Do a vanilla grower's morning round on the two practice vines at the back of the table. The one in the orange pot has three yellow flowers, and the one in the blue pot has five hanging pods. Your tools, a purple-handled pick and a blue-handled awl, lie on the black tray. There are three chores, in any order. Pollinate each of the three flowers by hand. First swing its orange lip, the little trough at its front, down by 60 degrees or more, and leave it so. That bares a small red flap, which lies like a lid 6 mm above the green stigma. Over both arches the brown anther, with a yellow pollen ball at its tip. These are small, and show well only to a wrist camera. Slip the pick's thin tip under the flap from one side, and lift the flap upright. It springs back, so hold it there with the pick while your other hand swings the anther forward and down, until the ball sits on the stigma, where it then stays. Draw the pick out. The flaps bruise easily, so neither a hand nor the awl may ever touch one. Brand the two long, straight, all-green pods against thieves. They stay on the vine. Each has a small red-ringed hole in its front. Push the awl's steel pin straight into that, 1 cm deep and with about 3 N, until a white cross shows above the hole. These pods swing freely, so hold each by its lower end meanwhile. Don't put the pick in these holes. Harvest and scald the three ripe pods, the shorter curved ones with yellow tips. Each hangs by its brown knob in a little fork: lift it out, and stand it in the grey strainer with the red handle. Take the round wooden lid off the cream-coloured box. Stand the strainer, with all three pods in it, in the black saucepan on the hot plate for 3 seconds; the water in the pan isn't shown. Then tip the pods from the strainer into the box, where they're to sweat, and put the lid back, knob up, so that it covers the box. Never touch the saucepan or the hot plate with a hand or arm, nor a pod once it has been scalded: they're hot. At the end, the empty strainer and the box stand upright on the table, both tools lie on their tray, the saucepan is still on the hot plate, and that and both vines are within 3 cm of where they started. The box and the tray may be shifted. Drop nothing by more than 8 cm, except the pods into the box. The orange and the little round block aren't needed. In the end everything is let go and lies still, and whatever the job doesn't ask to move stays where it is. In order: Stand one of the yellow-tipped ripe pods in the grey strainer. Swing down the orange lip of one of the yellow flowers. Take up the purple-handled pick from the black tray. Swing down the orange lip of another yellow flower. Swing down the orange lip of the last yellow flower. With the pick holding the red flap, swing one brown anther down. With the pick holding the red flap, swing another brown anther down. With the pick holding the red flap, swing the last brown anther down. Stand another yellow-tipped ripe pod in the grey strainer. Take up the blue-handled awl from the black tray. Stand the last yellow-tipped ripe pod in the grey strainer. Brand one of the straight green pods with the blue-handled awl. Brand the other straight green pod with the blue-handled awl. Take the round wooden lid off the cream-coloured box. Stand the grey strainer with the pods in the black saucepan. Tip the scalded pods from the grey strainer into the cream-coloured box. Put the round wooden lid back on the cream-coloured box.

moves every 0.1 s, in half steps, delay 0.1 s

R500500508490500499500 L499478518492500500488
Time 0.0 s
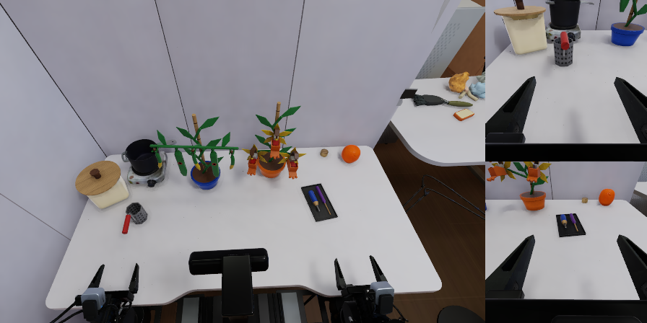C551 R573673306493499600600500507094 L409679303495504600600501504094

R499502516480500499500 L498454536484500499488
R499502522474500499500 L498442546480500501493
R497504526470500498500 L499444550482500501491
R497508528470498500500 L497446554484500499492
R498508530470500500500 L493446556484496499495
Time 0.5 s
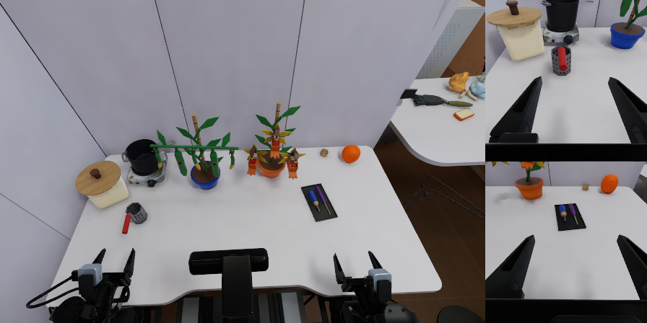C551 R574674310496517599600501504094 L409668313496518598600501504076

R490508530470496498500 L499448558486498499492
R494502532470498498500 L513452561488508499492
R496502532470500500500 L503458560486502499500
R498500536470500500500 L503460562486500499493
R500500538468502498500 L513460565488502499494
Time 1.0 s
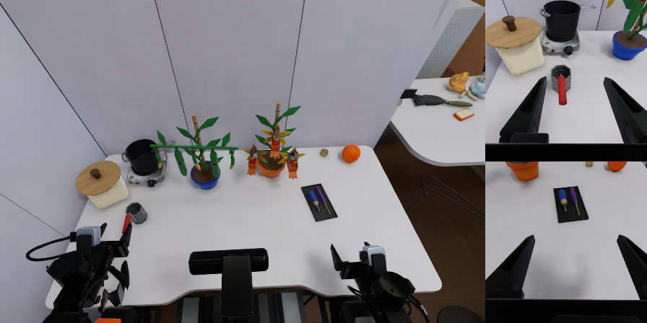C551 R573674317493538592600501507094 L409656327497528596600501503066

R502498540470502500500 L519464565490504497500
R494500542470496500500 L527468564490506497494
R498502544470500498500 L533470562490506497494
R498502546470500498500 L537472560490506499500
R493504548470498498500 L543474558490506499494
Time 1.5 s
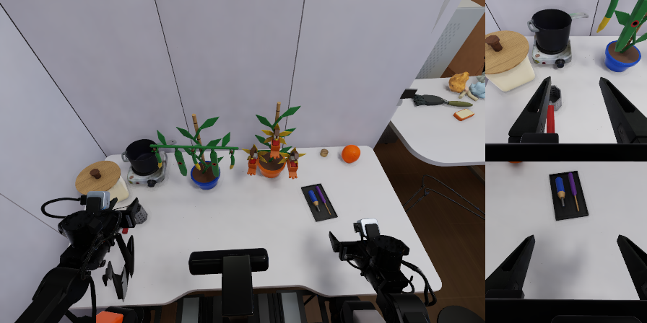C551 R573672326495558582600501505094 L416649343501536593600498499058

R493506550470498496500 L549476557492506500494
R493506550470496496500 L551478555492506500500
R493508550470496496500 L553482549492506500495
R493510552470498498500 L558482547494506500495
R493512554472496499500 L562484543494506500500
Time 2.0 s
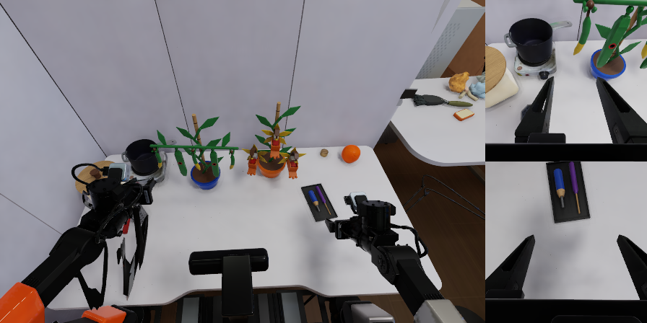C551 R572673337496575566600499507094 L428644355506541591600497495049

R493516554472496497500 L566488540494506502495
R493518554470496496500 L570488534494506502495
R491520552470496496500 L570488532494506502500
R493524552472496497500 L571490526496506502495
R493526552472494497500 L575492522496506502500
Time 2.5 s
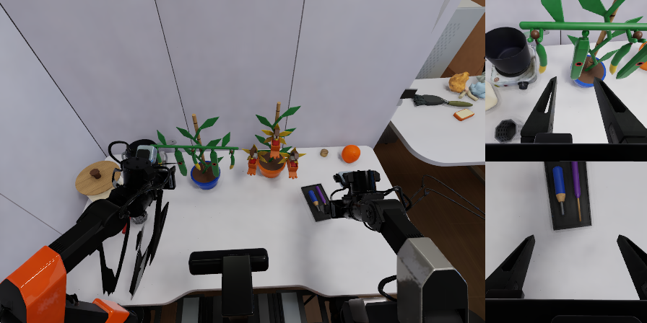C551 R571675347497586551599498510094 L442641363509545589600497492043

R493526550472494499500 L575494518496506502500
R491528548472496499500 L577494514498506502500
R492532546470496498500 L578494508498506504500
R492534546472494497500 L578496504498508504500
R492538542472494497500 L578496500498506502493
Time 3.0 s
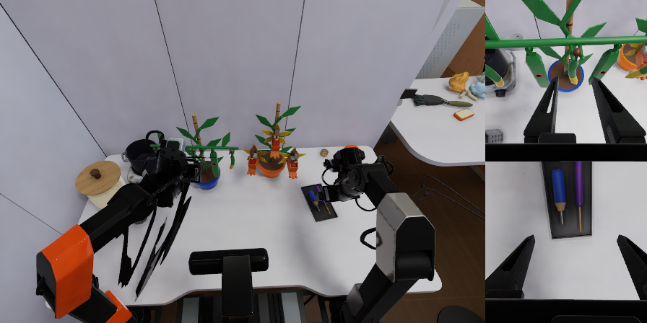C551 R571679357498595531599497514094 L461640366512547587599498487040

R490540538472494497500 L576498494498506502493
R492538534474494499500 L573498492500506502495
R493530524482496499500 L546498494
R495526516484498499500 L536498494500504502500
R493522512486498499500 L532500492
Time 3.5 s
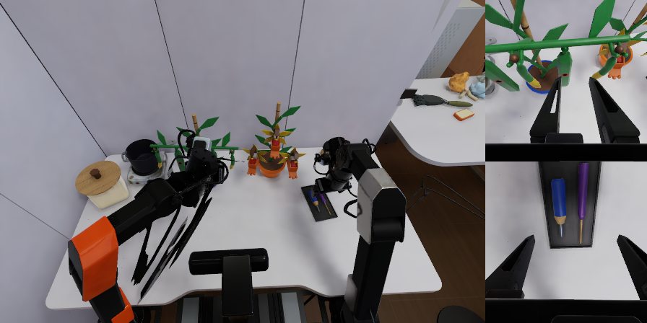C551 R570686364499599513598498519094 L476639365515548586599498483033

R493518514488496499500 L535498490
R493518510490496499500 L530502492500502502500
R496514508492498500500 L524500493
R496510506492498500500 L516500495500502502500
R496508506494498500500 L514500495
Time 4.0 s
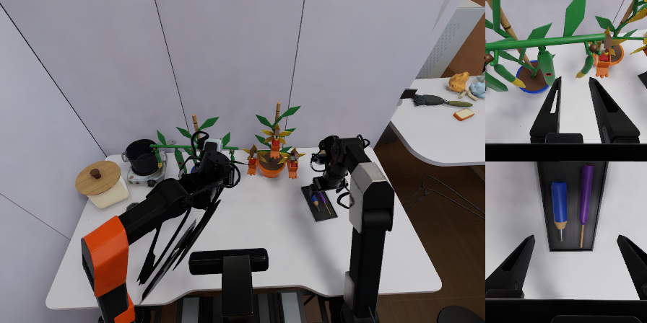C551 R569689366500600503598499521094 L483639363517548586598499482033

R496510506 L514500497
R496510504494498500500 L516502497
R496506504 L514502497
R496504506 L508502496
R496502502
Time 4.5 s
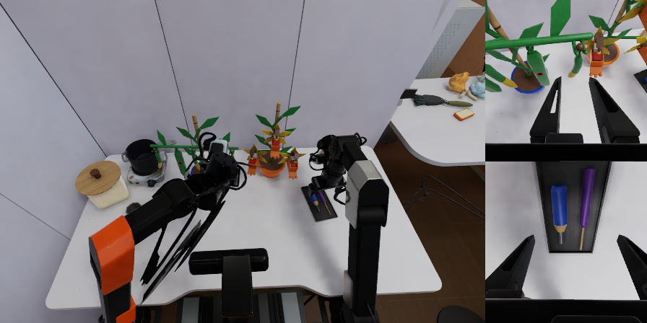C551 R569690367500600500598500521094 L486639363517548586598499481033

R496500500
R496498500
R496498500
hold
hold
hold
